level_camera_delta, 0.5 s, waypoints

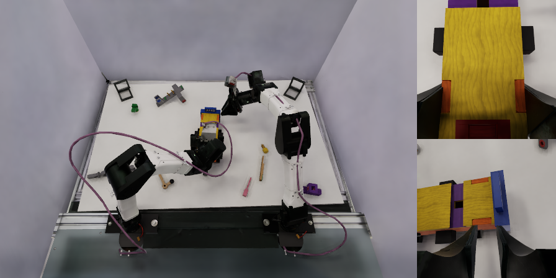R 61 842 656, -91 41 5, 13 17 98, 26. L -12 901 501, 6 50 86, 100 0 -8, 84. Camera 961, -1 86 51, 100 1 0

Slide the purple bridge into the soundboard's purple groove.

R572458512514517495499 L500500500500500500460
